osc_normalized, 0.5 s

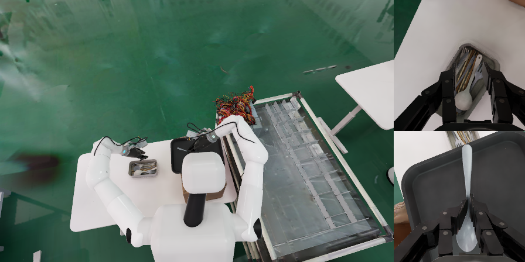R 489 27 373, 3 60 -80, 96 -25 -16, 4. L 536 337 237, 28 -29 -91, -81 -59 -7, 34. Camera -107 -27 1581, 52 0 -85, -3 -100 -2

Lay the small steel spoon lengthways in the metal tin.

[-0.017, 0.035, 0.076, 0.189, 0.203, -0.227, 1.00, -0.037, -0.192, 0.254, -0.258, 0.086, 0.231, 0.30]
